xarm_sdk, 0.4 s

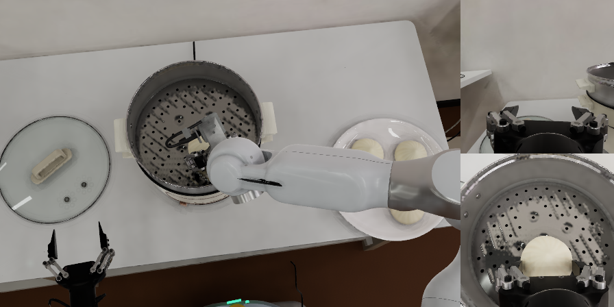R 549 40 178, 42 18 -89, 40 -92 1, 77. L 387 318 210, 98 14 -15, 12 -99 -11, 90. Camera 188 18 1241, 31 -2 -95, -8 -100 0
right.set_servo_cartesian([549.2, 40.0, 177.5, 179.5, -27.0, 23.9])
right.set_gripper_position(729)
left.set_servo_cartesian([386.9, 318.1, 210.2, -145.4, -79.2, -27.0])
left.set_gripper_position(850)

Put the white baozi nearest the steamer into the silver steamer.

right.set_servo_cartesian([546.4, 40.6, 160.0, 179.6, -26.7, 23.9])
right.set_gripper_position(706)
